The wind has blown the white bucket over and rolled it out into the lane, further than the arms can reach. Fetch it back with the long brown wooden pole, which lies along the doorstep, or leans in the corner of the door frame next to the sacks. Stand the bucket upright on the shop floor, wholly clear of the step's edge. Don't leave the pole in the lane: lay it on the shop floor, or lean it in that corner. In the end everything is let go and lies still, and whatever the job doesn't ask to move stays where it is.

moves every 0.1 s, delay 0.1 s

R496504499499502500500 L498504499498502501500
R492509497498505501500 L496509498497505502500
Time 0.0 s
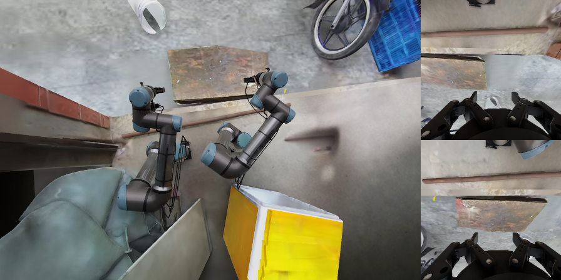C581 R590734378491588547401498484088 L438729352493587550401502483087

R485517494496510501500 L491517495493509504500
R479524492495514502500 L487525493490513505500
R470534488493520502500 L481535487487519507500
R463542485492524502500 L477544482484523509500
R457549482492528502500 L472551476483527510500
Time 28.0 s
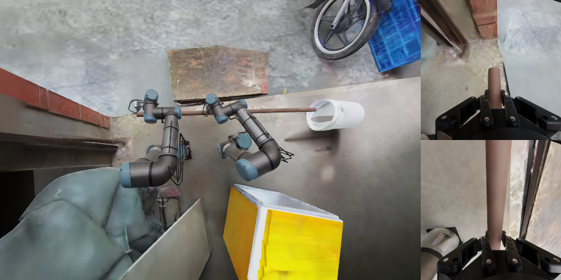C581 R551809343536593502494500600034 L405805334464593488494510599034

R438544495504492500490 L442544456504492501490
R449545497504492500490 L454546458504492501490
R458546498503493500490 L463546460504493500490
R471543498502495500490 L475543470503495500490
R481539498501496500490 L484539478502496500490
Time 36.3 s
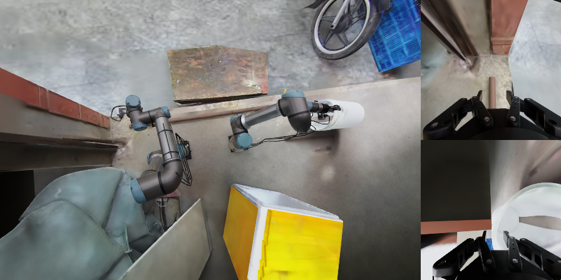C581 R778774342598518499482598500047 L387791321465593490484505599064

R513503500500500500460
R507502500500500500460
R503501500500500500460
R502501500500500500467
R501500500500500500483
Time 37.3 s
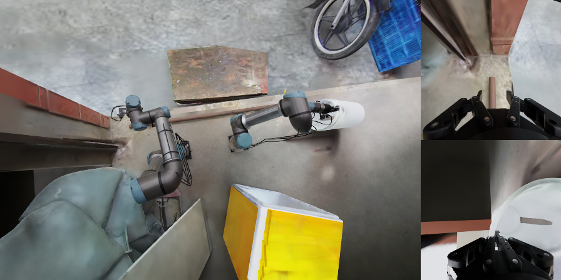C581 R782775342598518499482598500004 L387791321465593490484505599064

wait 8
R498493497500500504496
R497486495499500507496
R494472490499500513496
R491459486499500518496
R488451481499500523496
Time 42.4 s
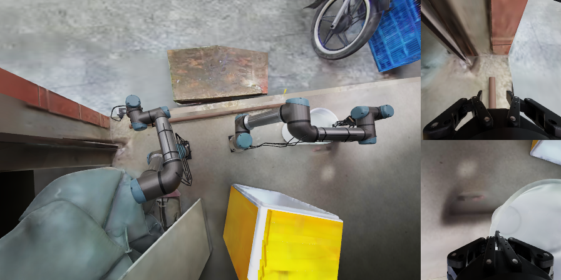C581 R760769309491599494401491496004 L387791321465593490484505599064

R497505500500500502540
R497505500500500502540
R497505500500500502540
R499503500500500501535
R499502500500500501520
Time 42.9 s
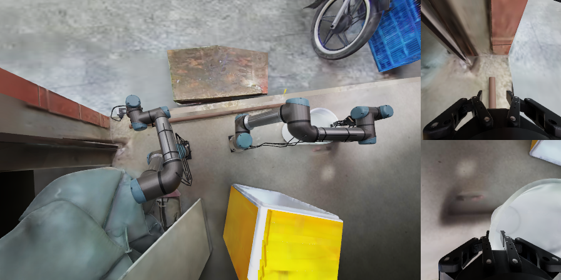C581 R759769309490599494401490496038 L387791321465593490484505599064

R499502500500500501506
R499501500500500500506
hold
hold
hold
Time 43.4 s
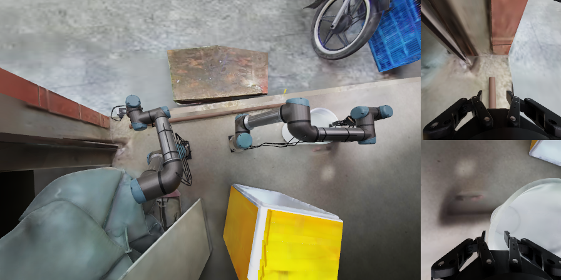C581 R759770309489599494401489496050 L387791321465593490484505599064

hold
hold
hold
hold
hold
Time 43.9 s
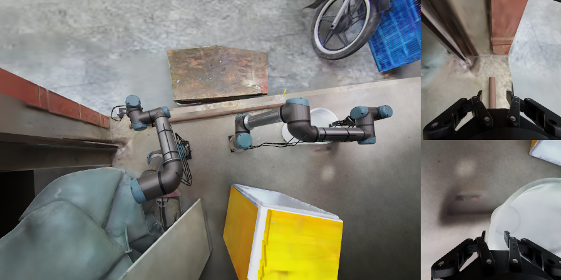C581 R759770309490599494401489496050 L387791321465593490484505599064

R501490500
R501481500
R502461501
R503446501
R503441502
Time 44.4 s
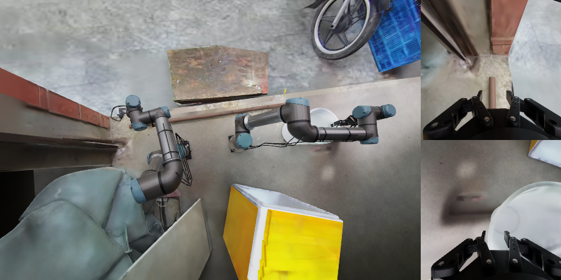C581 R759765309490599494401490496050 L387791321465593490484505599064

R503441502
R502450502
R502459502
R501473501
R501484501
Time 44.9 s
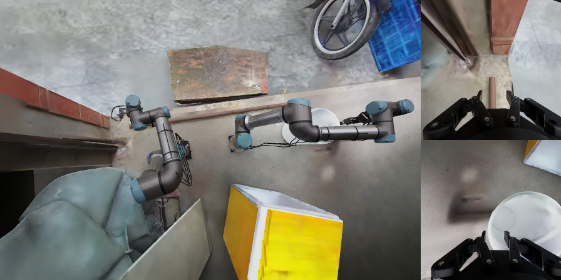C581 R760748310490599494401490496050 L387791321465593490484505599064

R501493501
R501498501
hold
R500502501
R500503501
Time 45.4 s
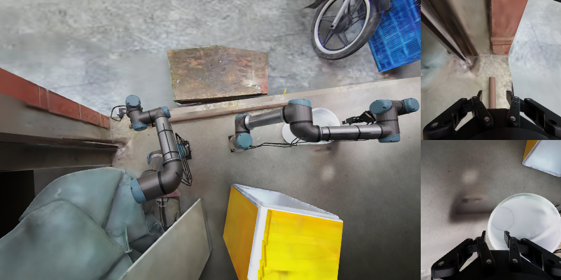C581 R760744310490599494401490496050 L387791321465593490484505599064

R500503500
R500502500
hold
hold
hold
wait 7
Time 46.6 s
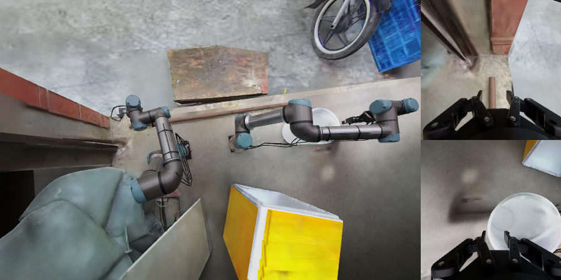C581 R760745310489599494401489496050 L387791321465593490484505599064

hold
hold
hold
hold
hold
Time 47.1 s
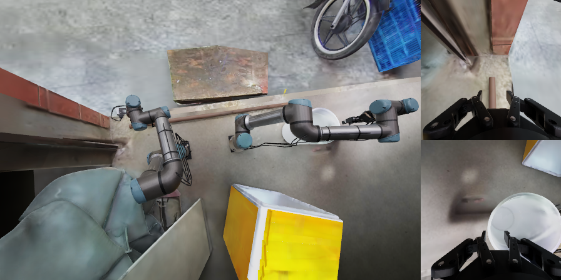C581 R760745310490599494401489496050 L387791321465593490484505599064

done
